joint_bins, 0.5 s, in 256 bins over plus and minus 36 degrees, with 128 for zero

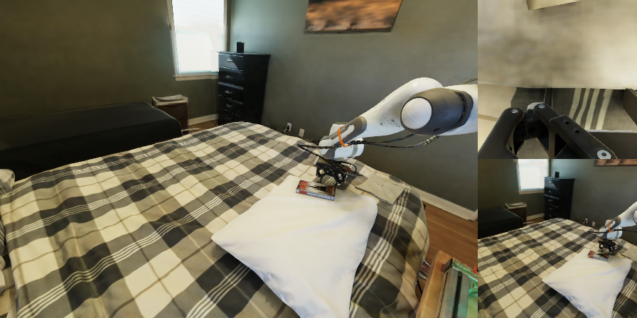R joints -31 63 -7 -79 2 137 42, 547 -422 90, -10 -2 -99, 97 21 -11, 74. Camera 263 485 710, 64 -57 -52, -64 -77 5

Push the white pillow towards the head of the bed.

136 117 127 106 129 140 134 214
